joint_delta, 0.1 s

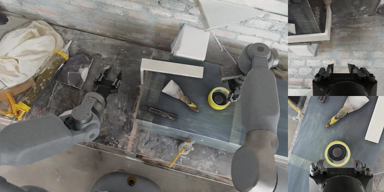R joints -110 -71 44 64 61 17 -74, 570 -324 342, 0 0 -100, 94 34 0, 71. L joints 82 70 -55 -131 12 17 32, 531 119 422, 86 -8 -51, 8 100 -1, 40. Camera 177 -73 1327, 29 7 -95, 22 -97 0

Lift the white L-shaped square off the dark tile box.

R500500500500500500500501 L495502510494508501500501
